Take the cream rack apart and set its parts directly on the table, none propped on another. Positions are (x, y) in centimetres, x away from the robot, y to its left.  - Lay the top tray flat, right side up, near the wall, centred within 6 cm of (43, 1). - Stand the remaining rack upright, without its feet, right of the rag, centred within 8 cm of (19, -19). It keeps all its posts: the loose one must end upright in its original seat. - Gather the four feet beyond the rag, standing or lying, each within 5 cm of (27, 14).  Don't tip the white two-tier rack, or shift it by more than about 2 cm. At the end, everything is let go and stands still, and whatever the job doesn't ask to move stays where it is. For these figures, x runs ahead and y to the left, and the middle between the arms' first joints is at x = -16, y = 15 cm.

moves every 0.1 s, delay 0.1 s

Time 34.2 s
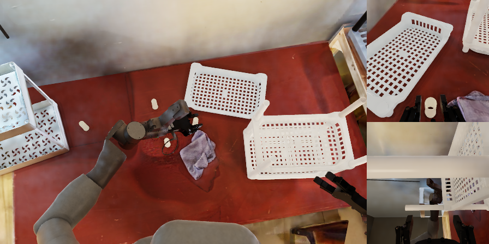C572 R593714280421501561500600500069e616676176 L514761337580550533538500407032e414721248

L500466502501500499518
L499468501501500500518
L499481501501500500512
L500492501
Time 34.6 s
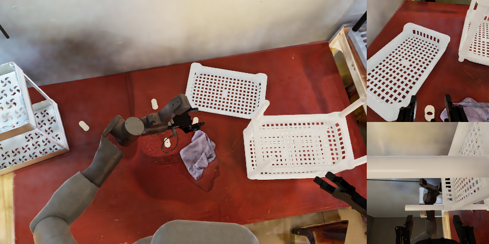C572 R593714280421501561500600500069e616676176 L514750337580550533538500407049e413719249

hold
hold
L491501496500501499500e494500493
L470505485499503498500e482498479
L446510471499507498500e469494464
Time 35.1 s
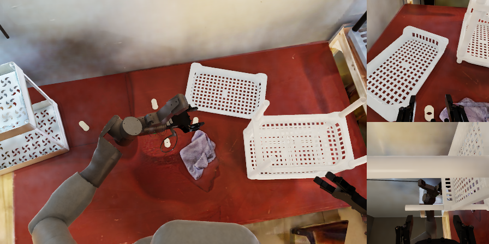C572 R593714280421501561500600500069e616676176 L512749336582548531536500407050e410718246

L433513460500509500500e463489456
L436512458500510503500e466485459
L457508468500508503500e477487472
L481504486500503502500e490494487
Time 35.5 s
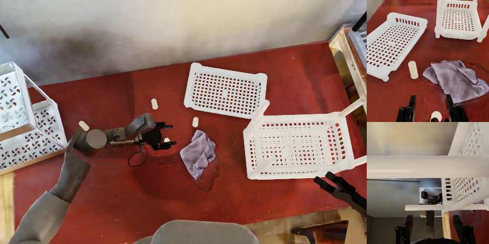C572 R593714280421501561500600500069e616676176 L490752320585549520523500403050e399715232

L495502496
hold
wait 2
L502506500500500500494
L504511501500500500494
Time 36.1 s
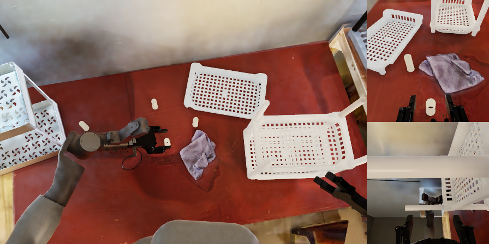C572 R593714280421501561500600500069e616676176 L487753318585550518521500402049e397714230

L506514501
L505510501
L504510501500499500492
L504512501500500500492
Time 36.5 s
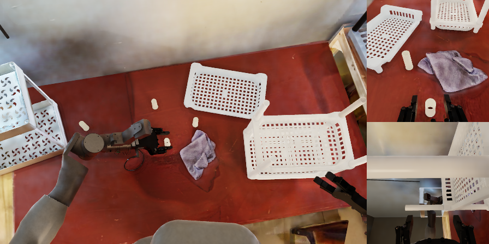C572 R593714280421501561500600500069e616676176 L488758318585550519521500402043e399715230

L504510499500500499494
L502506500500500499494
L501505500500500500495
L501504500500500500472
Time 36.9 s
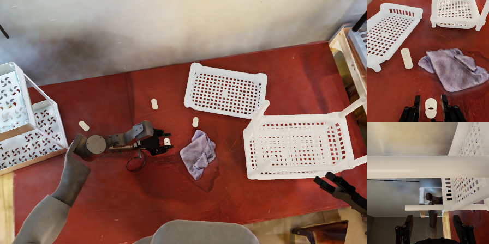C572 R593714280421501561500600500069e616676176 L489761318585550519521500402034e400716230

L501501500500500500474
L501500501500500500485
L501500500500500500488
L501500500500500500488
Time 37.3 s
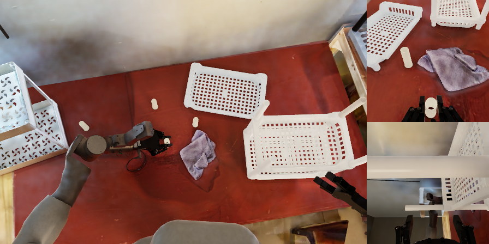C572 R593714280421501561500600500069e616676176 L489761318585550519521501402019e400716230

L501501500500500500488
L501478500
L500455500
L499463502
L499487502
hold
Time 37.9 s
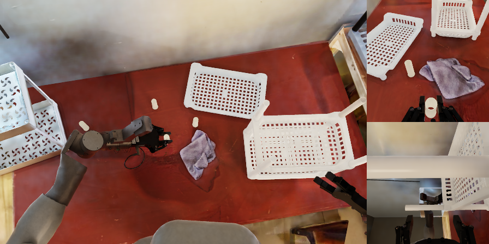C572 R593714280421501561500600500069e616676176 L490750318585550519521501402019e398714231

hold
L510504507499498499490e507505505
L534513521499494499490e523515518
L556519528500493500490e536521528
L553514520500496500490e532516525
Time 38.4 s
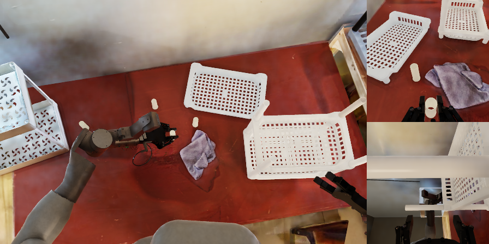C572 R593714280421501561500600500069e616676176 L497754324583550524528500404019e402717235

L527505508e516507513
L506501503
hold
hold
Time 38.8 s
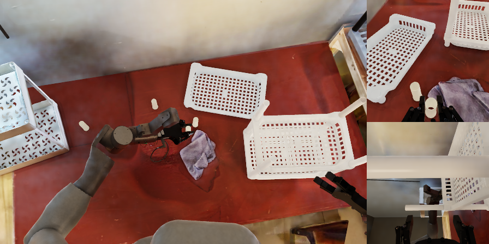C572 R593714280421501561500600500069e616676176 L507757328583550526529500404019e409721240

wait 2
L500506501
L500511500
L500509499
L501508499
L501508500
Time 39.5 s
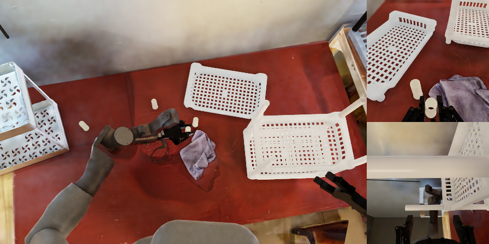C572 R593714280421501561500600500069e616676176 L507760328583550526530500405019e410721240

L500506499500500500514
L500502499500500500513
L500500499500500500511
hold
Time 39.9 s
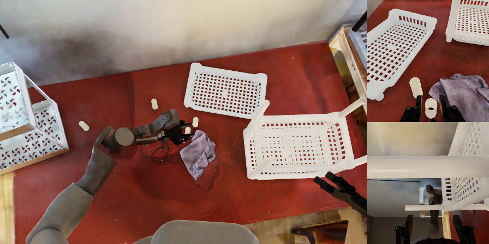C572 R593714280421501561500600500069e616676176 L507761328583550526530500405030e410721240

hold
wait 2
L500487500
L500474500
L500466501501500499518
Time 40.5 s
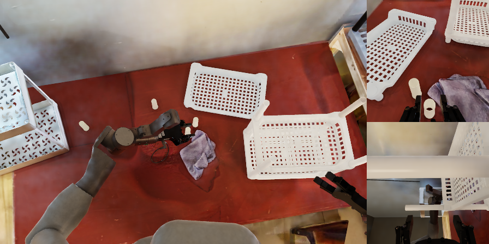C572 R593714280421501561500600500069e616676176 L507759328582550526530499405032e410721240

L500467501501500499518
L499481501501500500512
L500492502
hold
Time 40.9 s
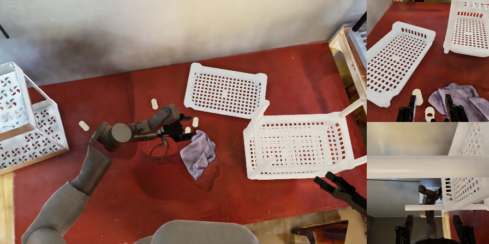C572 R593714280421501561500600500069e616676176 L508749328583550526530500405050e408720241

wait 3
L499499502500499499500e500500499
L499496507501496498500e502502497
L497493514502491497500e504505493
L496489519502487495500e506508489
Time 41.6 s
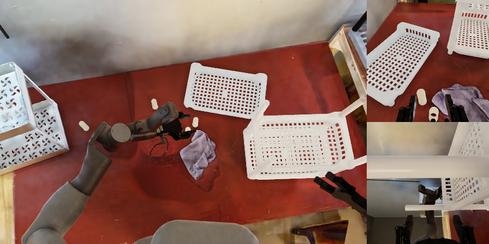C572 R593714280421501561500600500069e616676176 L507748331582548531535501406050e409720240

L491487524502484493500e508510486
L484486528502480493500e510511483
L474487531502476493500e511512479
L465489530502474493500e512512476
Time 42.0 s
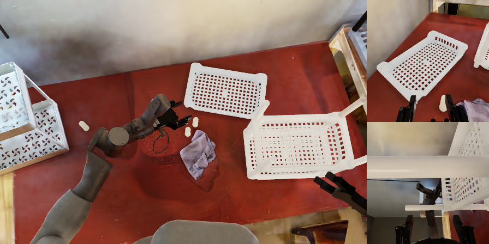C572 R593714280421501561500600500069e616676176 L500743342574540554558501419050e412724234

L453493528500471494500e513512473
L443498523499469494500e514511472
L433502516498468495500e514510470
L425508507496468497500e514508469
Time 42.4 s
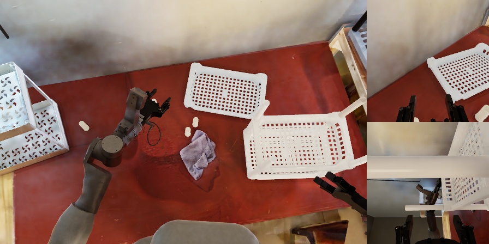C572 R593714280421501561500600500069e616676176 L478740353547535581587497451050e417728224

L420512498496468498500e514506469
L419516489495469499500e514504469
L420519480494470500500e513503471
L425518474493472501500e512501473
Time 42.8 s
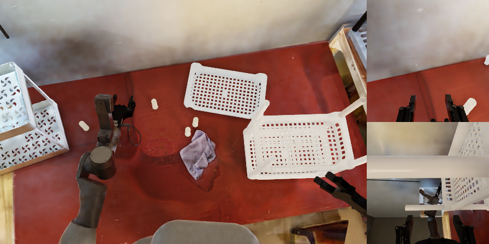C572 R593714280421501561500600500069e616676176 L445745351507540592600494495050e423731213

L432517469493475502500e511500476
L442514468494479502500e510499478
L454512470495483502500e508499482
L466509476496487501500e506499487
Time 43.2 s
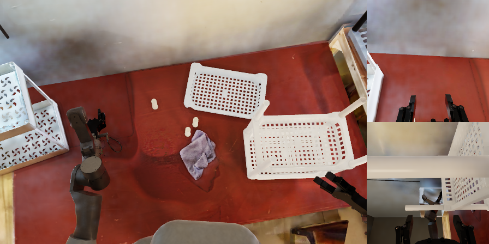C572 R593714280421501561500600500069e616676176 L418751339475547585596498529050e427731204

L481506485497493500500e504499492
L493503494e502500496
L498501498
hold
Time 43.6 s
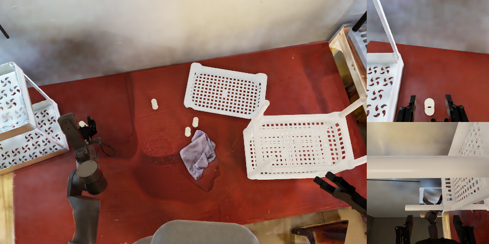C572 R593714280421501561500600500069e616676176 L412753333467550580593500538050e428730201

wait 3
L499506502500500500494
L498511504500500500494
L497515505
L498510504
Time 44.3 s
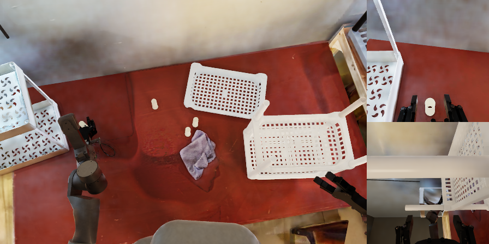C572 R593714280421501561500600500069e616676176 L411756334467550580593500538045e428730201

L498510504500500501492
L498512505500500501492
L498511503500500500494
L499506501500500500494
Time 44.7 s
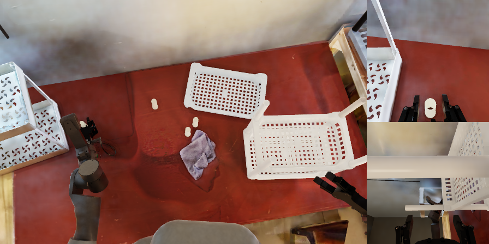C572 R593714280421501561500600500069e616676176 L410760335467550580592500538037e428731202

L499504500500500501495
L499503500500500501472
L499502500500500500474
L499501500500500500485
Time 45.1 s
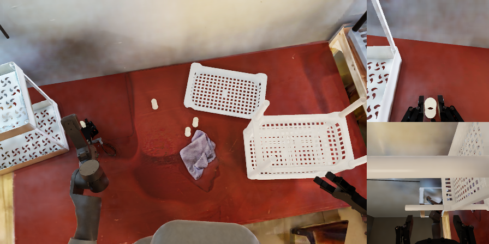C572 R593714280421501561500600500069e616676176 L410761336467549580592500538021e428731203

L499501500500500500488
L499501500500500500488
L499501500500500500488
L499478500
L499456500
L499461503
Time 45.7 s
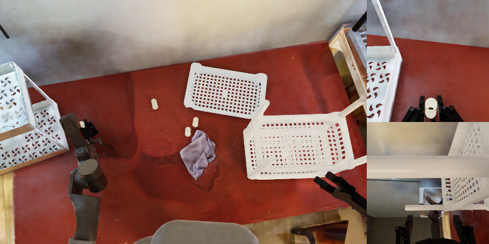C572 R593714280421501561500600500069e616676176 L410757335467551579593500538019e428731203

L500483503
hold
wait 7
L505499504500502500490e499500503
L520497514502507499490e497501508
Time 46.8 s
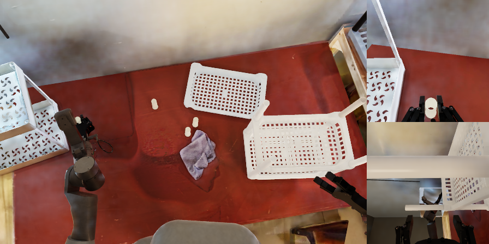C572 R593714280421501561500600500069e616676176 L410750336467550581593500538019e428731204

L540493527505513497490e494501516
L559490536506519496490e490500523
L576486540507525496490e487499530
L589483538508530497490e485497535
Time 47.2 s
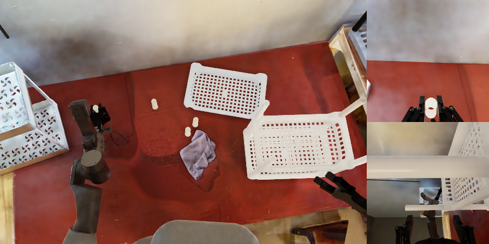C572 R593714280421501561500600500069e616676176 L430747348489545589598493516019e425731211

L596482531508533498490e484495539
L599484520508535499490e483491542
L596488508507536501490e482487543
L587496496505536504490e482484543
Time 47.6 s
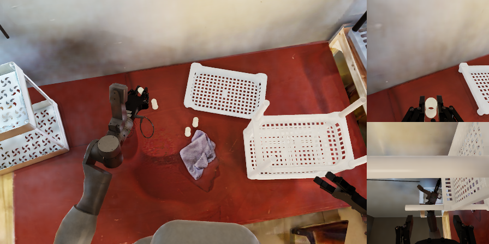C572 R593714280421501561500600500069e616676176 L471740359535534587594489467019e419729226

L575503486503535506490e482481542
L559510479502534507490e482478539
L541516475501531508490e482476534
L523522474499527510490e483475530
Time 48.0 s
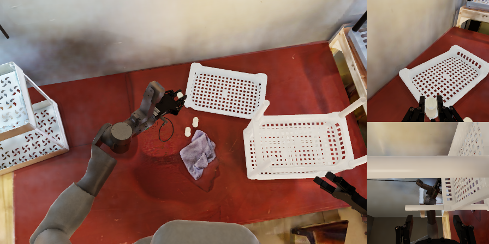C572 R593714280421501561500600500069e616676176 L502741352572534560565496424019e412721242

L510524475498524510490e486476525
L499522479498520510490e488478520
L492520484498515509490e489481515
L491515489499510506490e492486510
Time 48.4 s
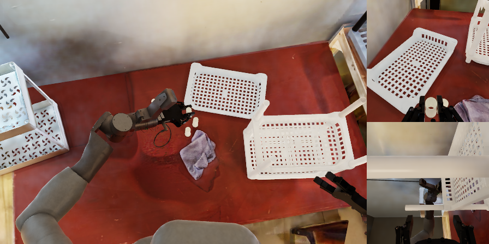C572 R593714280421501561500600500069e616676176 L507749341583545533537500407019e406713251

L492510494499506504490e495491505
L494505498e497496502
L496502501
L497502501
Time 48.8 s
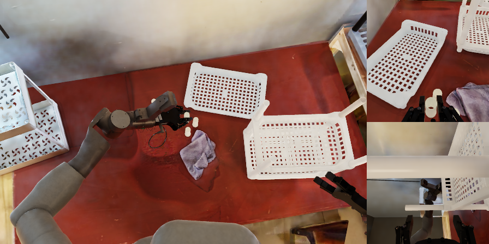C572 R593714280421501561500600500069e616676176 L506752339583549525529500404019e404709254

L497502501
L497502501
L498501501
hold
hold
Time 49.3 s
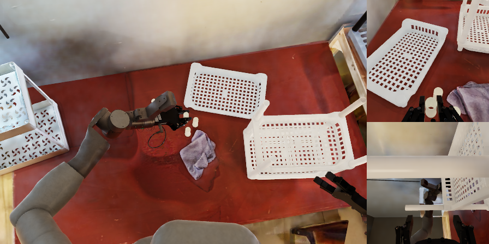C572 R593714280421501561500600500069e616676176 L505752339583550526529500404019e404709254

hold
L499506500
L500512500
L501516499
L502516498
L502514499
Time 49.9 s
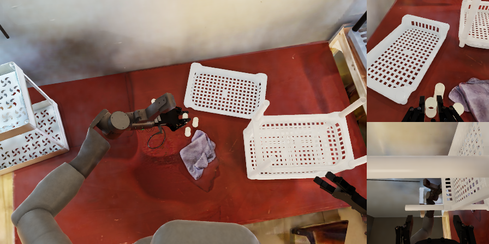C572 R593714280421501561500600500069e616676176 L504757339583550526529501404019e405710254

L502512499
L502509499
L502506499500500500514
L502502499500500500513
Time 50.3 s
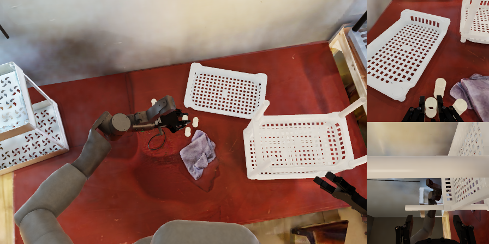C572 R593714280421501561500600500069e616676176 L504761339583550526529500404020e406711253

L502500499500500499510
L502500499
hold
hold
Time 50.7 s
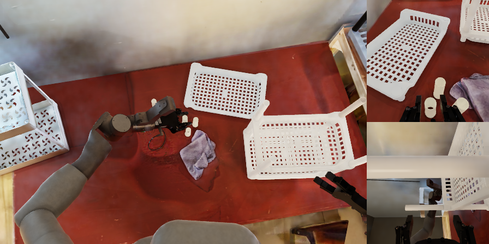C572 R593714280421501561500600500069e616676176 L505761339583550526529501404031e406711253

hold
L501487500
L501474500
L500455501501500500519
L499445501501500500519
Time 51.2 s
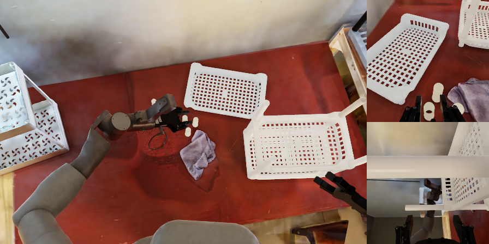C572 R593714280421501561500600500069e616676176 L505755339583550525530499405034e405710253

L500462501502500500512
L500486501
hold
hold
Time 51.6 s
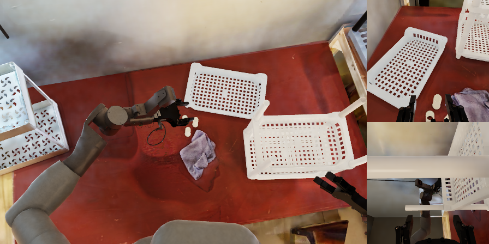C572 R593714280421501561500600500069e616676176 L505743339583549526530500405049e402707253

hold
L470511518499493500500e493498493
L413529549499478500500e481496480
L391536555500473501500e478494475
L433524527499485502500e487496485
L484507504499497500500
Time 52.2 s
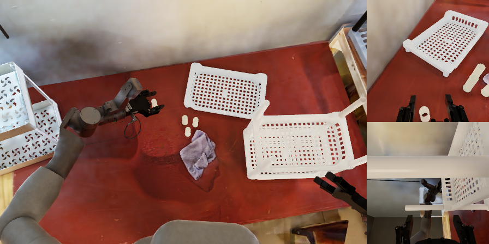C572 R593714280421501561500600500069e616676176 L476752353574550546552500415049e397706248

hold
hold
hold
L503505502500500500494
L504511503500500500494
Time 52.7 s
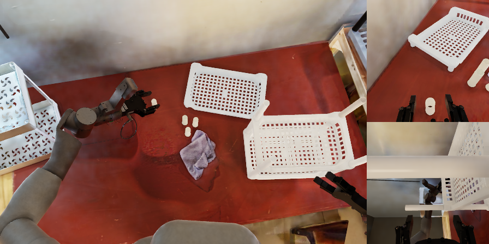C572 R593714280421501561500600500069e616676176 L474753354573550546553500415049e397706247

L505514503
L504510502
L503510502500500500492
L503512503500500500492
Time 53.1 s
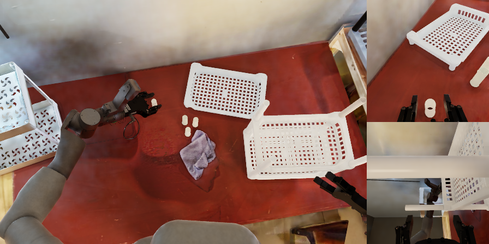C572 R593714280421501561500600500069e616676176 L476758355574550546553500415043e399708248

L502510502500500500495
L501506500500500500495
L500504500500500500495
L501504500500500501472
